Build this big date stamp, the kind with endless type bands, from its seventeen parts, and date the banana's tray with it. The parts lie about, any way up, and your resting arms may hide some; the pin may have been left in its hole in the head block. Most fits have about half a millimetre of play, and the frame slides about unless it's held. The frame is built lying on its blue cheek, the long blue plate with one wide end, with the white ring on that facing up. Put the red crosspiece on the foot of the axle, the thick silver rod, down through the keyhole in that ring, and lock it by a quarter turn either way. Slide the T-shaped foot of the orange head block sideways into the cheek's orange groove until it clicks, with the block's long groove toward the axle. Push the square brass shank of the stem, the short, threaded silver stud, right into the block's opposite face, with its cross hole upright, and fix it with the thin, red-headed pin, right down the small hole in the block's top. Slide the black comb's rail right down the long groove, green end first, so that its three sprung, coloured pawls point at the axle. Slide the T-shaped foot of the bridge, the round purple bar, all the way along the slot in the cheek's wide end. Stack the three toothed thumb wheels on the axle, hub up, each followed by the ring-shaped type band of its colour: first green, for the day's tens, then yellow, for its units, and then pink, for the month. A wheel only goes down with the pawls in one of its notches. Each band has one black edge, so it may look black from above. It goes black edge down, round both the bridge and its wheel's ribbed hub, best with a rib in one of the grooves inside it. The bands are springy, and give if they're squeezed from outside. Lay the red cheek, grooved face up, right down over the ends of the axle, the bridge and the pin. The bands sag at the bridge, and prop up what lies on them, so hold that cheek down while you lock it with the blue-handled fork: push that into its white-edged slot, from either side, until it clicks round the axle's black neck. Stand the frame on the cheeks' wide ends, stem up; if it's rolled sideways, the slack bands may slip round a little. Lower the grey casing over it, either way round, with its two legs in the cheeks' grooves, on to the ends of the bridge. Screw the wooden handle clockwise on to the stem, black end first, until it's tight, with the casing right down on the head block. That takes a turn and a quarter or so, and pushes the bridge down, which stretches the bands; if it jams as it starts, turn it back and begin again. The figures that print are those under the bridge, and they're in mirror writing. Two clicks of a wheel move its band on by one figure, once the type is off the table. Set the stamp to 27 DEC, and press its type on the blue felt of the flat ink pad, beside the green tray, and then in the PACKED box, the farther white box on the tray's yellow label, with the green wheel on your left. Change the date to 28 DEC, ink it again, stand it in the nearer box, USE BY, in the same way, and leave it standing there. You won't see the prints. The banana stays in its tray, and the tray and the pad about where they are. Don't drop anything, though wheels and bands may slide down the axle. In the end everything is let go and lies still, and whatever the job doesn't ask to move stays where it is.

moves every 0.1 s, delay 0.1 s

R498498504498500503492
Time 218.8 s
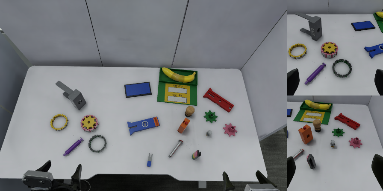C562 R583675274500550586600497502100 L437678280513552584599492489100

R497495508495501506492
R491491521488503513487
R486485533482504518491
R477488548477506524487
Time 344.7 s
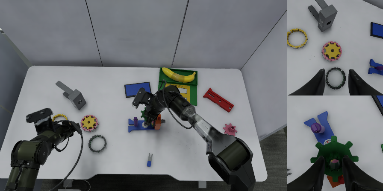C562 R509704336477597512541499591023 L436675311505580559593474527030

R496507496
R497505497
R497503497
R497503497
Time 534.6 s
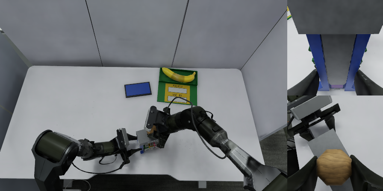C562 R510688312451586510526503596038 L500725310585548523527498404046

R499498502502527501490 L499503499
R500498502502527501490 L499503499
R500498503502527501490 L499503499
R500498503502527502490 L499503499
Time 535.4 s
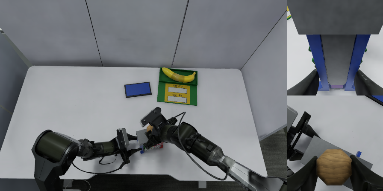C562 R510688313467587537576502564038 L500725310585548523527498404046

R500499503501527501490 L499503499
R501499503502527500490 L499503499
R501498503502526500490 L499503499
R501499503502526500490 L499503499
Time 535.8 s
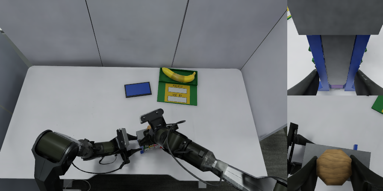C562 R511688313479587545593502538038 L500725310585548523527498404046

R502499503501527500490 L499503499
R502499503501527500490 L499503499
R502499502502527500490 L499503499
R503498502502526499490 L499503499
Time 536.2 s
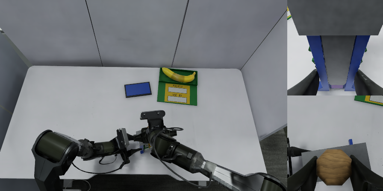C562 R512689313494587549600502508038 L500725310585548523527498404046

R502498502502520499490 L499503499
R502498502502515499490 L499503499
R502498502502508499490 L499503499
R501498502502503499490 L499503499
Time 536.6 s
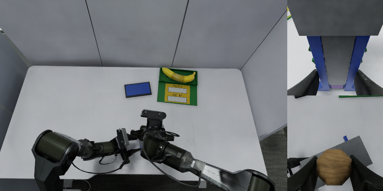C562 R512689313505587549599502486038 L500725310585548523527498404046

R500498502 L499503499
R500498502 L499503499
R500498502 L499503499
R500498502 L499503499
R500498502 L499503499
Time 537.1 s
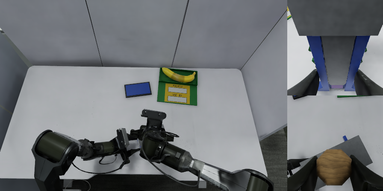C562 R512689313506587549599502484038 L500725310585548523527498404046

R500498501 L499503499
L499503499
L499503499
L499503499
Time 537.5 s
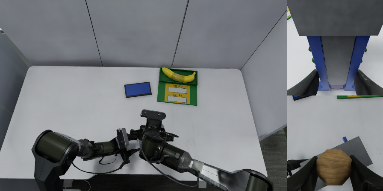C562 R512688313507586550599502484038 L500725310585548523527498404046

L499503499
R500499501501500500524 L499503499
R500499501501500500524 L499503499
R500499501500500500520 L499503499
L499503499
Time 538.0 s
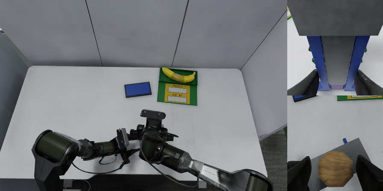C562 R512688314507586551599501485059 L500725310585548523527498404046

L499503499
L499503499
L499503499
R500501499499493500500 L499503499
R499501499500485500500 L499503499
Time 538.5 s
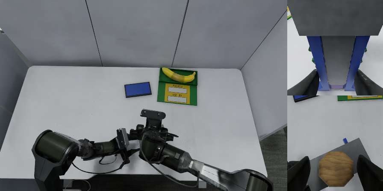C562 R512688314506586551599501485060 L500725310585548523527498404046

R498501499501467499500 L499503499
R496502500501453500500 L499503499
R495502500501443499500 L499503499
R495501500502455500500 L499503499
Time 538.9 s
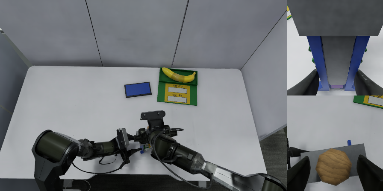C562 R512688314489586549598501521060 L500725310585548523527498404046

R495501498502456500500 L499503499
R496500499502465501500 L499503499
R498501499502460500500 L499503499
R497500498501469500500 L499503499
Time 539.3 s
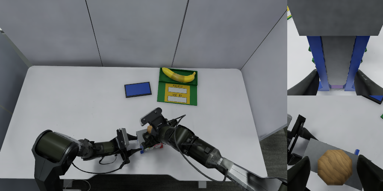C562 R511688313466587536574501567060 L500725310585548523527498404046

R498500498502462500500 L499503499
R498500499501471500500 L499503499
R498500499501465500500 L499503499
R498502497500462500500 L499503499
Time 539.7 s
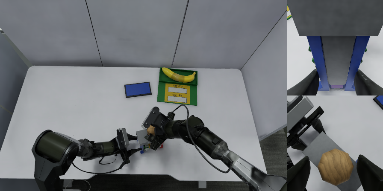C562 R510687313455586524548501588060 L500725310585548523527498404046

R499504497500468499500 L499503499
R498503497499477500500 L499503499
R499503498499489500460 L499503499
R500503500499496500460 L499503499
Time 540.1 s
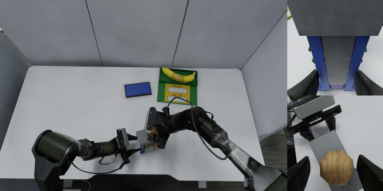C562 R509687312450586509518500598054 L500725310585548523527498404046

R500503500499499500460 L499503499
R499503501499500500463 L499503499
R499503501499500500464 L499503499
R500503501498500500464 L499503499
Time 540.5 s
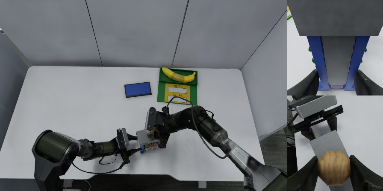C562 R509687312450586508516500599038 L500725310585548523527498404046

R500503501499506500490 L499503499
R500503501499511501490 L499503499
R499502502499524501490 L499503499
R500502502500533501490 L499503499
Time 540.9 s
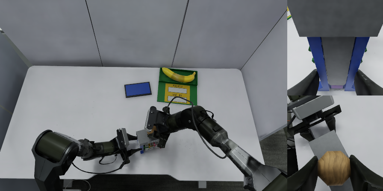C562 R509688312450586511526503597038 L500725310585548523527498404046

R499501502500537501490 L499503499
R500501503500537501490 L499503499
R500502502500540501490 L499503499
R501502502500542501490 L499503499
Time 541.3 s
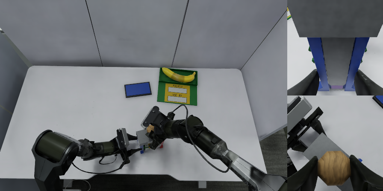C562 R510688313458586528558502581038 L500725310585548523527498404046

R501502502500544502490 L499503499
R502502502500545502490 L499503499
R503503502500543501490 L499503499
R503503502500540500490 L499503499
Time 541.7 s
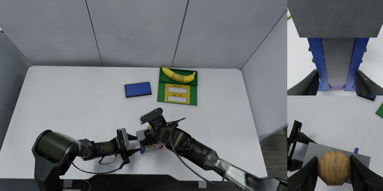C562 R511688314479586546592502538038 L500725310585548523527498404046

R503503501500539500490 L499503499
R504503501500540500490 L499503499
R504503500500534500490 L499503499
R503502500501526500490 L499503499
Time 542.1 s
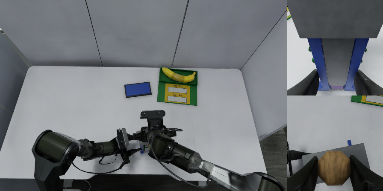C562 R512688314500586550600502496038 L500725310585548523527498404046

R502502500501515499490 L499503499
R501502500501507499490 L499503499
R500502500 L499503499
R500502500 L499503499
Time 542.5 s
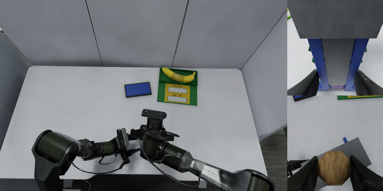C562 R512688314506586550599503484038 L500725310585548523527498404046

R499502500 L499503499
R499502500 L499503499
L499503499
L499503499
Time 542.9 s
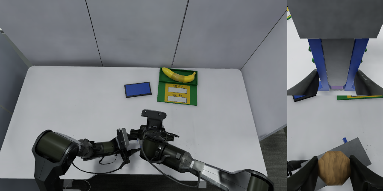C562 R512688314506586551599502484038 L500725310585548523527498404046

L499503499
L499503499
L499503499
L499503499
R501501500500500499524 L499503499
R501501500500500499524 L499503499
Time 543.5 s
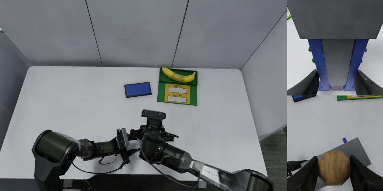C562 R512688314507586551599502484039 L500725310585548523527498404046

R501501500500500499520 L499503499
R500498500 L499503499
R499496500 L499503499
R499496500 L499503499
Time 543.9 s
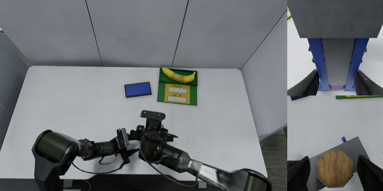C562 R513690314508586550599500484060 L500725310585548523527498404046

R499496500 L499503499
R499497501500492501500 L499503499
R499497501500484501500 L499503499
R497497500501467501500 L499503499
R496498500501454501500 L499503499
R495499499501443500500 L499503499
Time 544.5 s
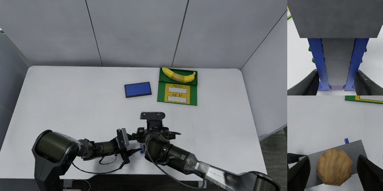C562 R512689313497586551600500506060 L500725310585548523527498404046

R495498500501455501500 L499503499
R494498499501457501500 L499503499
R495496499501466502500 L499503499
R496497499502460501500 L499503499
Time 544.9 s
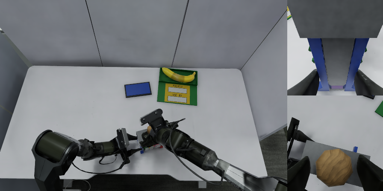C562 R511690313473587541583500555060 L500725310585548523527498404046

R496496499501469502500 L499503499
R497496499502462501500 L499503499
R497496499501472502500 L499503499
R497497499501466501500 L499503499
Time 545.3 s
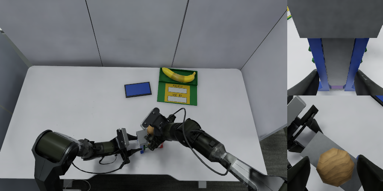C562 R510689313459587527556501583060 L500725310585548523527498404046

R497498498500462501500 L499503499
R498499498500468501500 L499503499
R497498498500477501500 L499503499
R497498499499490502460 L499503499
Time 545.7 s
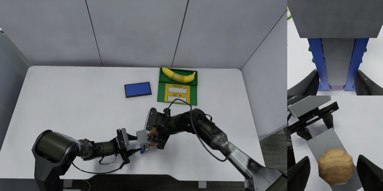C562 R510689312451587511521500598060 L500725310585548523527498404046

R498498501499496502460 L499503499
R498498501499499502460 L499503499
R498498501499500501463 L499503499
R498498501499500501463 L499503499
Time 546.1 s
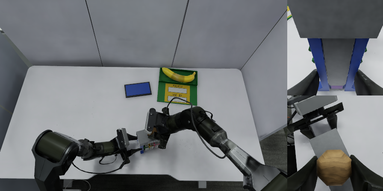C562 R510689312451587508516500599038 L500725310585548523527498404046

R498498501499500501463 L499503499
R498498501499506502490 L499503499
R498499501499511502490 L499503499
R498499502500524502490 L499503499
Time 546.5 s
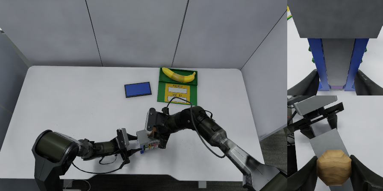C562 R510689312451587507517502598038 L500725310585548523527498404046

R499498503501533502490 L499503499
R499498503501537502490 L499503499
R499498503501538502490 L499503499
R499498503501540502490 L499503499
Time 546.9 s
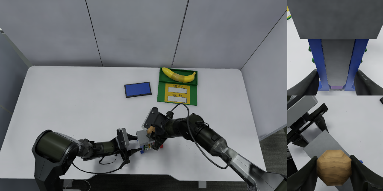C562 R510689313457587525554502584038 L500725310585548523527498404046

R500498503501542502490 L499503499
R501499503501544503490 L499503499
R501499503501545503490 L499503499
R502499503501542502490 L499503499
